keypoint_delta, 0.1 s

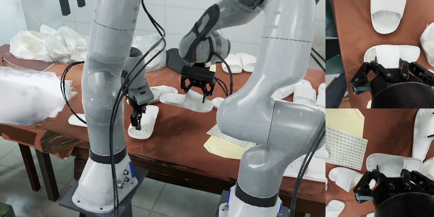R 132 696 1191, -9 100 2, -94 -9 32, 68. L -94 758 1110, 5 98 19, 24 -20 95, 72. Camera 792, 0 53 85, 100 1 0

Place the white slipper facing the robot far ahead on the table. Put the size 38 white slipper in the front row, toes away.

R500500500462496512537503487 L498492497490507462510492539
